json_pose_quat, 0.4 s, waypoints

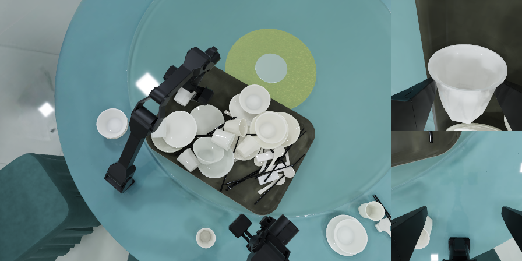R 189 -230 139, 8 0 -100, 0 -100 0, 82. L 395 303 39, -23 13 -96, 25 -95 -19, 55. Camera 131 -35 1147, 17 18 -97, 71 -70 -1
{"right": {"position": [0.189, -0.230, 0.139], "rotation": [0.001, -0.999, -0.002, -0.039], "gripper": 0.082}, "left": {"position": [0.395, 0.303, 0.039], "rotation": [0.083, -0.982, -0.136, 0.104], "gripper": 0.055}}

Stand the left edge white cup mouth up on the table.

{"right": {"rotation": [0.002, -0.999, -0.002, -0.038]}, "left": {"position": [0.391, 0.302, 0.052], "rotation": [0.082, -0.982, -0.138, 0.098], "gripper": 0.044}}
